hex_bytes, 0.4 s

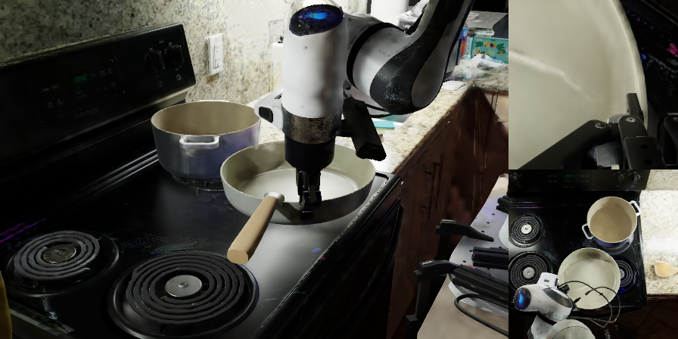R 84 454 851, 2 96 27, 6 27 -96, 5. Camera 594, 0 41 91, 100 0 0

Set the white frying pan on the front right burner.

9CC41B9347F586B94FFF7
